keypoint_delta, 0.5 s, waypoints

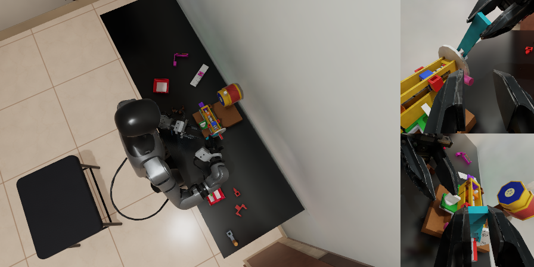R 34 1090 292, -26 23 94, 62 -71 34, 17. L -8 1127 321, 95 5 -32, -32 19 -93, 29. Camera 1257, 0 96 28, 100 0 0

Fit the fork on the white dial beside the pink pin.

R500500500511487506489512494 L502496501495509493498528494
